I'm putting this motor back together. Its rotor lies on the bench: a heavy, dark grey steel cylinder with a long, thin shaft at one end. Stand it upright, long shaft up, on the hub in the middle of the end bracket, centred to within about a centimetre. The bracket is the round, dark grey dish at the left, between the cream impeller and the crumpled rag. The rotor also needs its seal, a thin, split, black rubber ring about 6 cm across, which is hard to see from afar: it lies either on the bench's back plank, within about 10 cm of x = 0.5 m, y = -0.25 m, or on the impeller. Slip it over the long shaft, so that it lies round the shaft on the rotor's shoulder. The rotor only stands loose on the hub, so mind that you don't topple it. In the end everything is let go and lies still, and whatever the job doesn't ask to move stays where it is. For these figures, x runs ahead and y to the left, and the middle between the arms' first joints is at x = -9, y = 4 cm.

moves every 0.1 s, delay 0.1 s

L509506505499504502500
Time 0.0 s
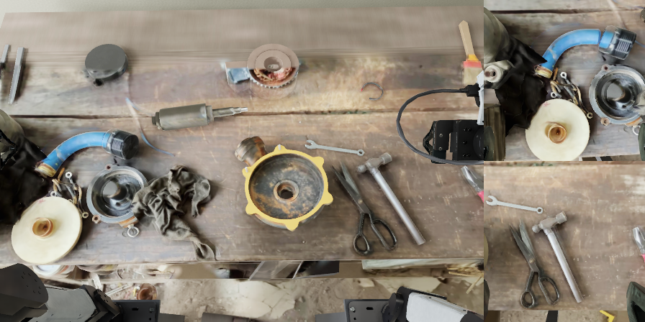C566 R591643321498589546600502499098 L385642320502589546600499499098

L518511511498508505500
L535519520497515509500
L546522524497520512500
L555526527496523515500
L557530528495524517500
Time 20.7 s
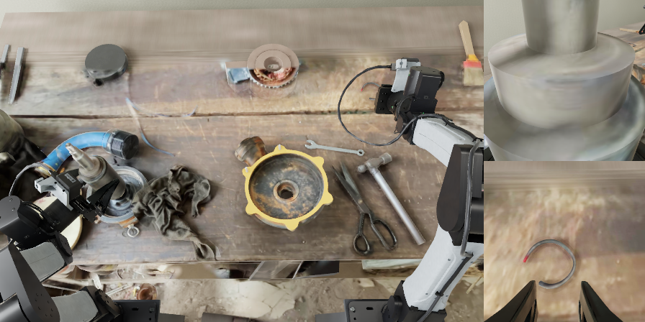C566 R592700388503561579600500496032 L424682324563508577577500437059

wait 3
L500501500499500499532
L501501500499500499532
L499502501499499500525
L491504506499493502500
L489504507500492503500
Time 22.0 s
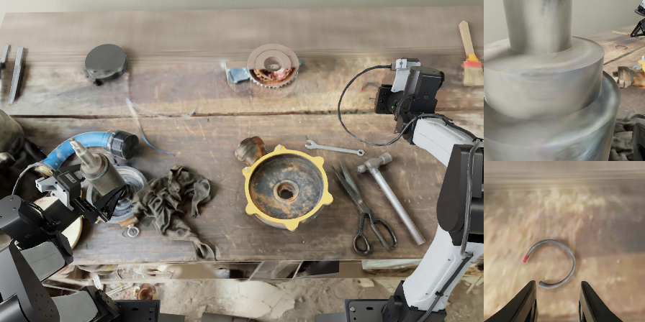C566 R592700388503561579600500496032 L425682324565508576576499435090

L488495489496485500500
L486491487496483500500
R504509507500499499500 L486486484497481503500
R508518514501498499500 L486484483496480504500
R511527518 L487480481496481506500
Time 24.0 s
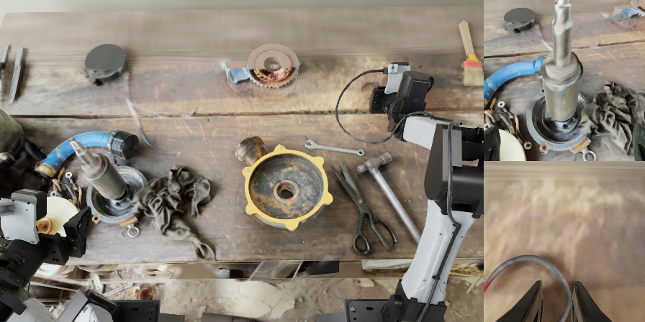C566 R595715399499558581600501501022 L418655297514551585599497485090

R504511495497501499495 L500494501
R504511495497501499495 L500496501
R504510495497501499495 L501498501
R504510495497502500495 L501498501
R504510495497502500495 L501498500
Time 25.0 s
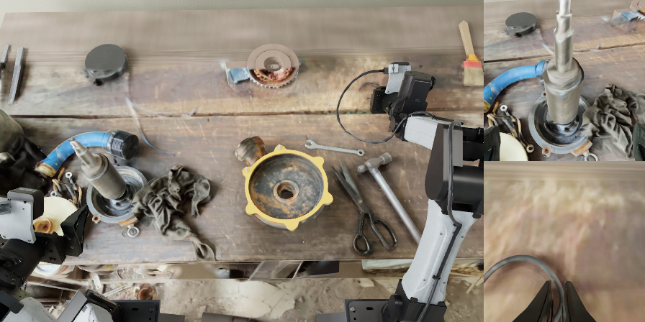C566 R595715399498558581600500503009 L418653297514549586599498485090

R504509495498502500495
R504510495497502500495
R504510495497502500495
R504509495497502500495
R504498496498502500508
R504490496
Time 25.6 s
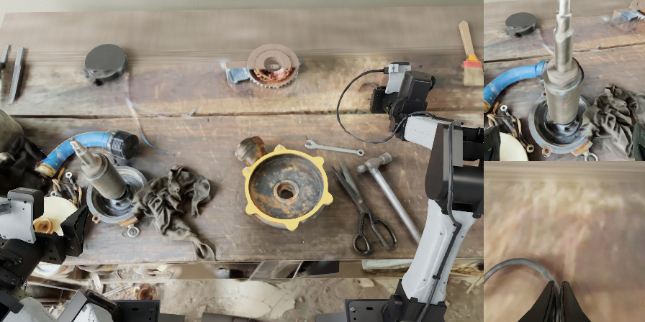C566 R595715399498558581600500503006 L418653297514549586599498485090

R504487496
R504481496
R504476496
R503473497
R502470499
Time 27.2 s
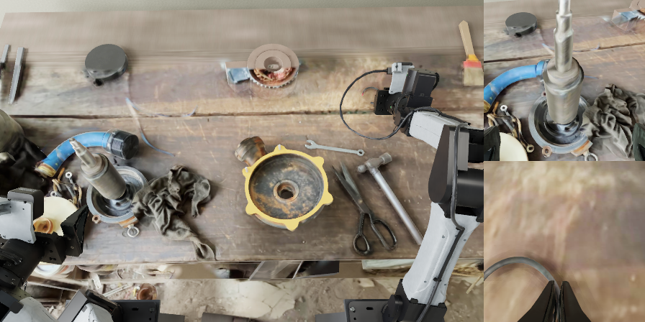C566 R597715395501567574600500499006 L418653297514550586599498485090

R495461510509498500500
R494467509508497500500
R493478507506497501500
R493490505503497501500
R494497503
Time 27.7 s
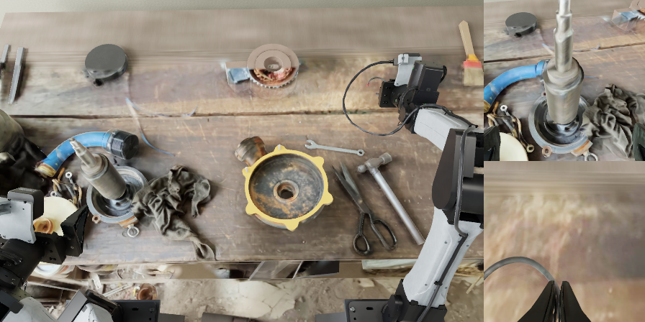C566 R598706397502561579600499498006 L418653297514550586599498485090

R495498503
R497498503
R498498503
hold
R499502500
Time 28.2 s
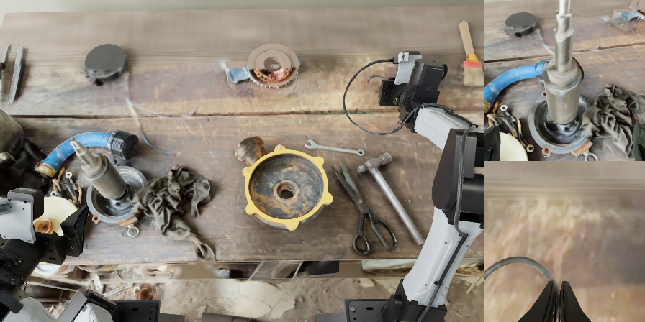C566 R597705398500560580600500500006 L418653297514550586599498485090

R500503499
R500503499
R500503499
R500503499
R500503499
R500503499
R500503499
R486494498501498500500
R471486496502496500500
R448473492504492501500
R431461488505490501500
R423455487506489502500
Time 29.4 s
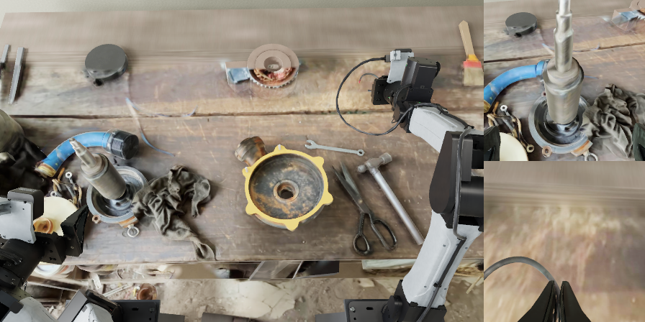C566 R584698397494558581600499508006 L418653297514550586599498485090

R423456485505490503500
R425462483504491503500
R426466482503491503500
R427466482503492503500
R428463484504492503500
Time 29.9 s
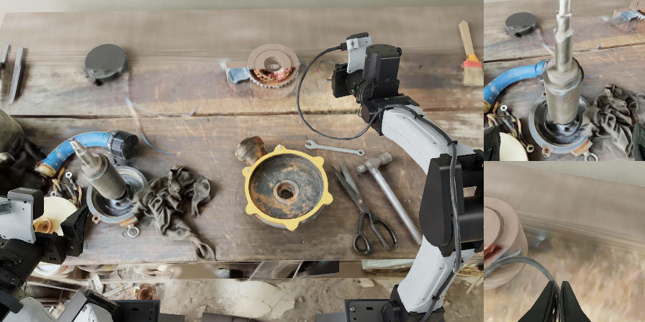C566 R551680392475551583596501528006 L418653297514550586599498485090

R429455488506492503500
R429446491508492503500
R429442491509492503500
R429443489509492504500
R430449482507492503500
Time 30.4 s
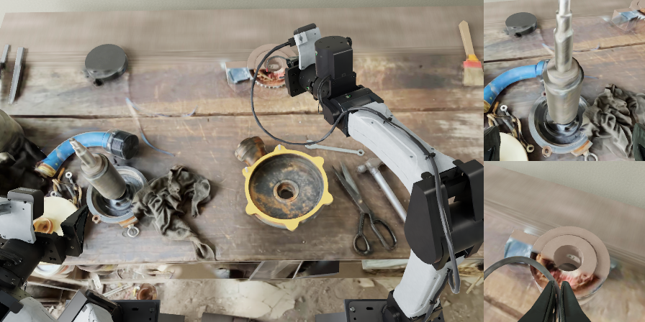C566 R518663386460544580589500545006 L418653297514550586599498485090

R431457476504491502500
R431466468500490501500
R431471463499488501500
R431476460498488501500
R431482459497487500500
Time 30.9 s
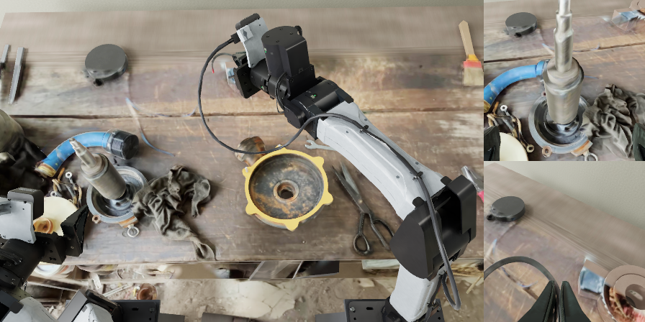C566 R489645370444542571578499562006 L418653297514550586599498485090

R429486459496487499500
R427491460495487498500
R429497460495487499500
R433499459495487499500
R441505458496489499500
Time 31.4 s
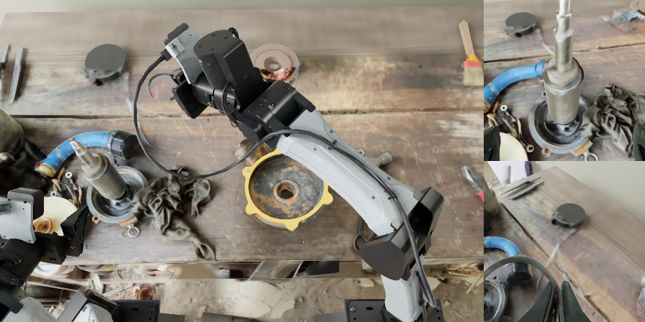C566 R462635349431546556563500578006 L418653297514550586599498485090

R446508457497489500500
R451514456497490500500
R454517456497490499500
R460519462496492498500
R465519468497494498500
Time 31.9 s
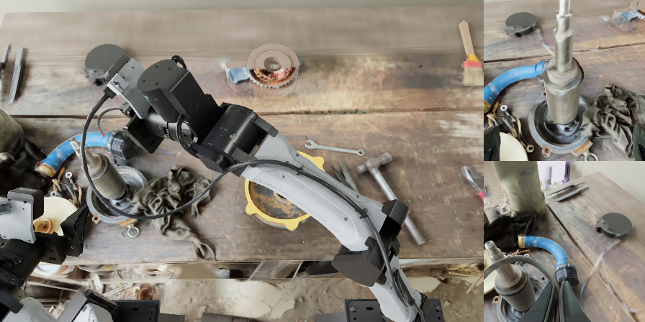C566 R444633330422545543549500587006 L418653297514550586599498485090

R476518483497497499500
R486517493497499499500
R491516501497501499500
R493516502497501499500
R493516502497501498500
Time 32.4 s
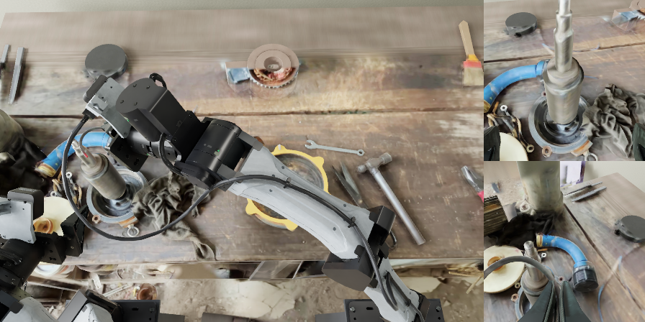C566 R440633325420545540545500589006 L418653297514550586599498485090

R493517502497501498500
R493515501497501498500
R496511500
R498503499
R499498498
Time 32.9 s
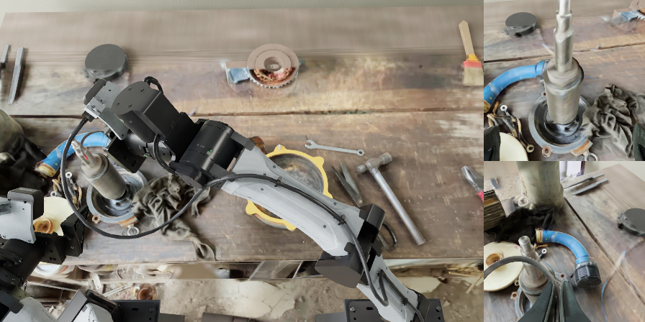C566 R439638325422548539546502589006 L418653297514550586599498485090

R499497498
R499499498
R499502500
R500503500
R500503500
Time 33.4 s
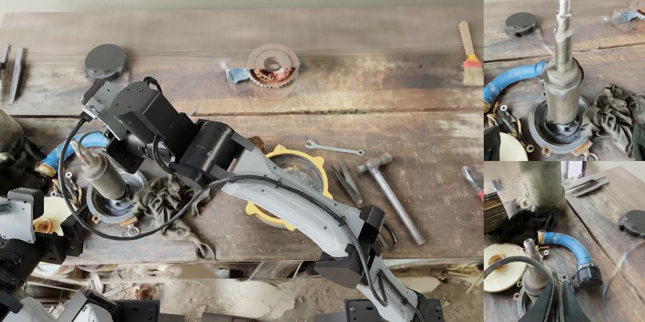C566 R438637325421548539546502589006 L418653297514550586599498485090

hold
hold
hold
hold
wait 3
R501498500
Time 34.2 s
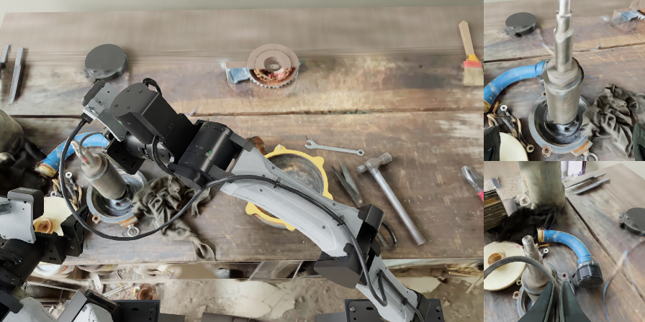C566 R438638325422549539546502589006 L418653297514550586599498485090

R501496500
R501496500
R501496500
R489497506503500506500
R477499512505500512500
R472508514503501512500
R471519514501500509500
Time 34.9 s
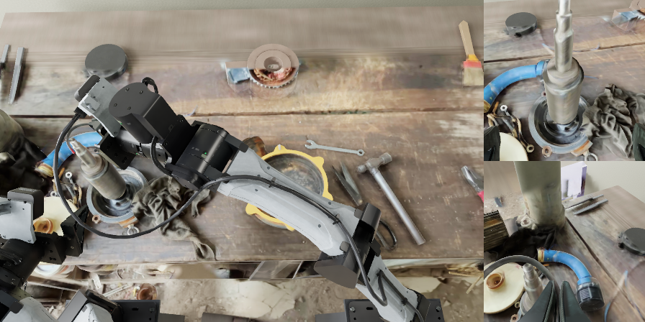C566 R432634328416534542546503589006 L418653297514550586599498485090

R474531512497500505500
R477541509494500501500
R485541505492499497500
R491538501491499496500
R494535499492498495500
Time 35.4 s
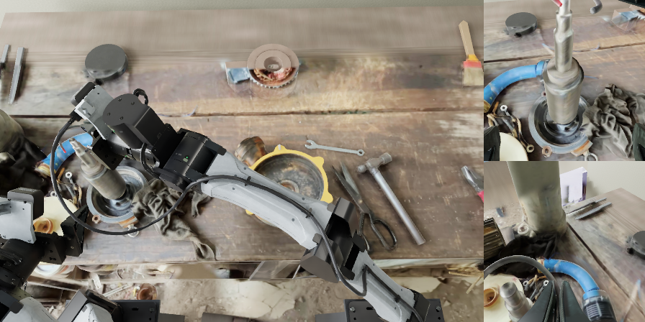C566 R425647331416535541547507588006 L418653297514550586599498485090

R495533498493498495500
R496534498494498494500
R496537499494498493500
R496538499494498493500
R496536499495498494500
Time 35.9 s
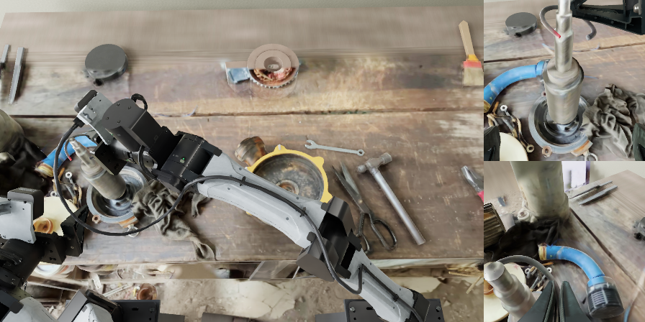C566 R425653331418541539546509588006 L418653297514550586599498485090

R496531499495498495500
R497528499496499495500
R497528499496499495500
R497528499496499495500
R497528498496499495500
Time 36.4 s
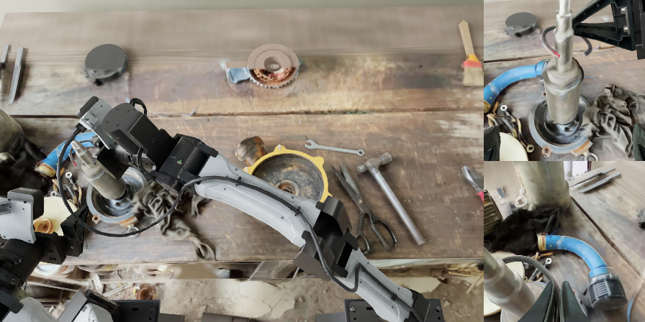C566 R425658331419545538546510588006 L418653297514550586599498485090

R496526498496499496500
R497524498496499496500
R497522498497499496500
R497520498497499497500
R497518499497499497500
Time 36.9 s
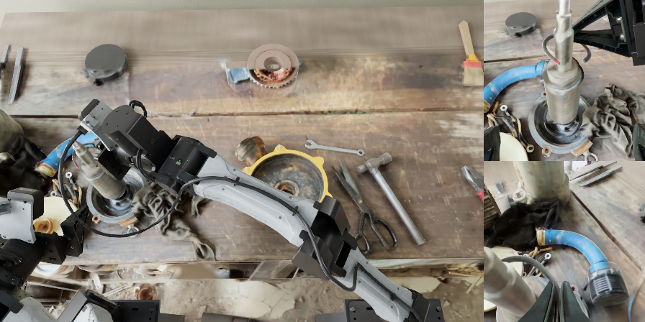C566 R425660330420546537546510588006 L418653297514550586599498485090

R497518499497499497500
R497515499498499498500
R497503499
R499493499
R499492499
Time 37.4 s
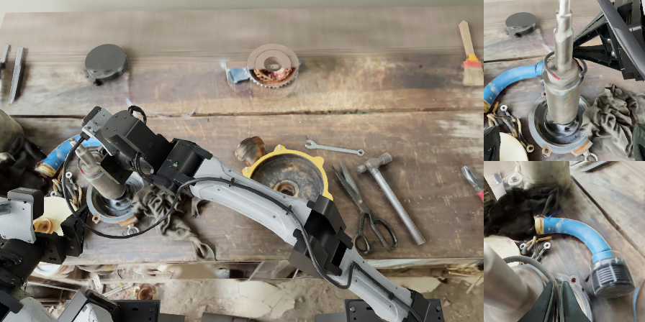C566 R424667330421551535546510588006 L418653297514550586599498485090

R499492500
R500492500
R500492500
R500493500
R500494500
R500494500
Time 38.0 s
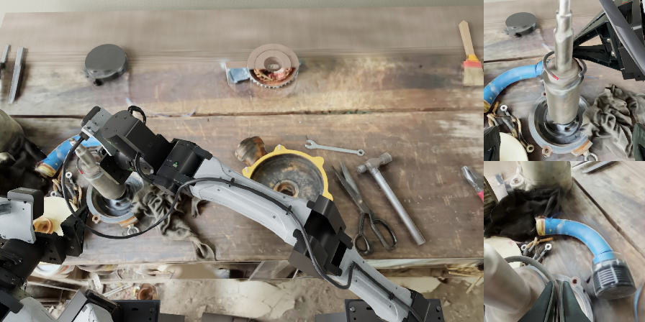C566 R424666330421550535546510588006 L418653297514550586599498485090

R500494500
R501496500
R501497500
R501497500
R501497500
R501497500
R501497500
R501497500
R501497500
R501497500
R501498500
R501498500
R501498500500500500514
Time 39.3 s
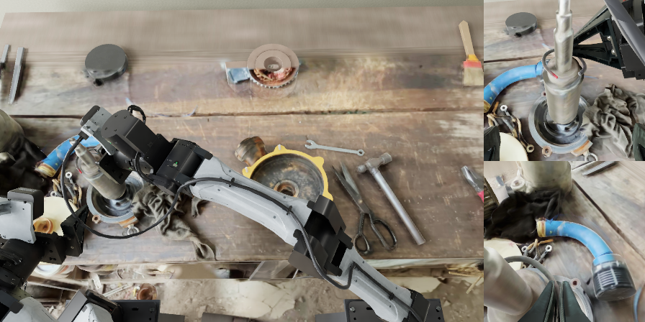C566 R424666330421550535546510588006 L418653297514550586599498485090

R501498500500500500507
R501498500
R501497500
R501498500
R500498500
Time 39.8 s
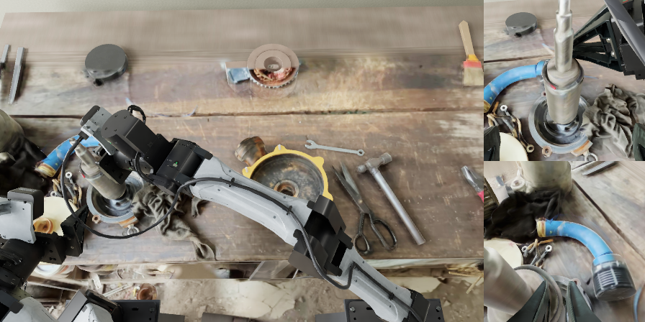C566 R424666330421550535546510588015 L418653297514550586599498485090

R501498500
R501491502501500502500
R502484503
R509478503501500503500
R514473503502500504500
R526476501501500503500
R532484499
R533493501
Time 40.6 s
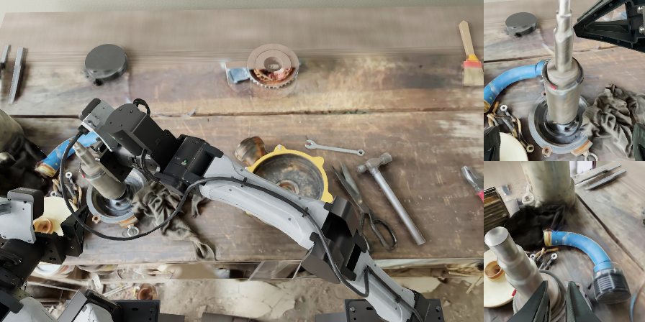C566 R430653327417544535544511589015 L418653297514550586599498485090

R522504506
R518510506499501497500
R516514505499500496500
R517513505499500496500
R516507506
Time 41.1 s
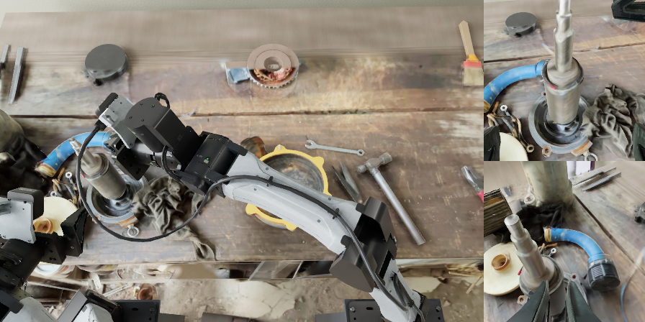C566 R437650326418545535544512589015 L418653297514550586599498485090

R515505506
R513507506
R512509506
R511511506
R511511506
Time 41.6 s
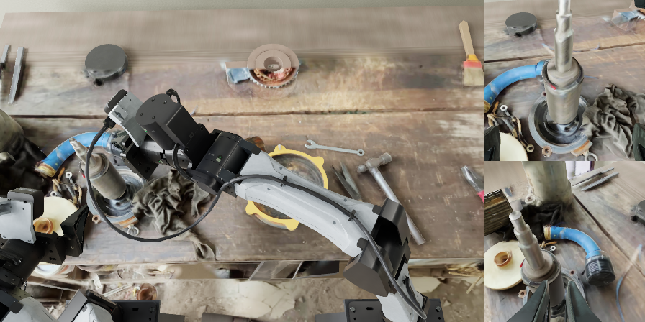C566 R441646325417545535544512589014 L418653297514550586599498485090

R509512507
R507512508
R505513508
R504515508
R504515508
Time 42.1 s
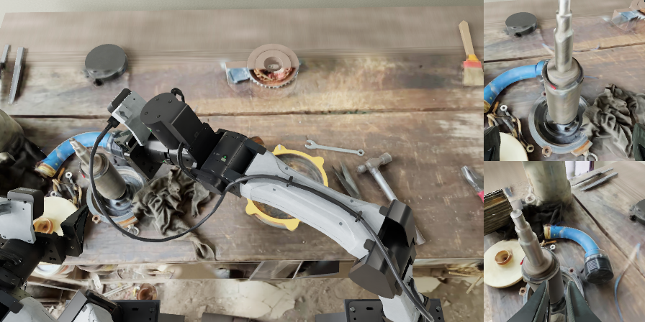C566 R442646325417544535544512589014 L418653297514550586599498485090

R504515508
R503513507
R502509504
R500506502
R499505501
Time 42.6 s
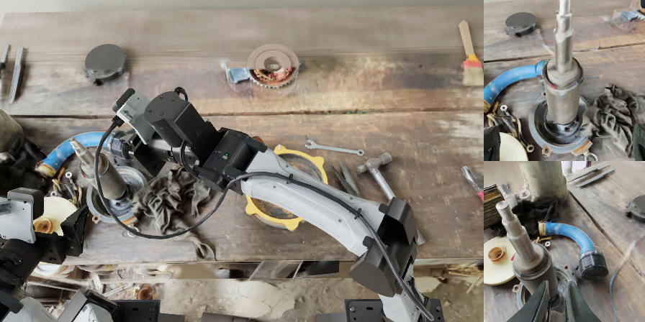C566 R444648327418546535544511589014 L418653297514550586599498485090

R499503501
R499503501
R499503501
R499503501
R499503501
R499503501
R499503501
R499503501
R499503501
R499503501
R499503500
R499503500
R499503500
R499503500
R499503500
R499503500
R499502500
R499502500
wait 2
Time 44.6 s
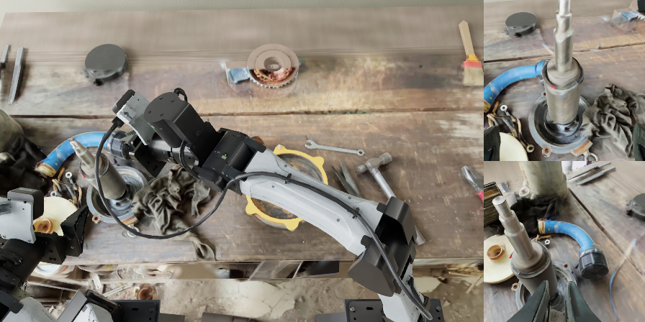C566 R444649327419546535544511589014 L418653297514550586599498485090

done
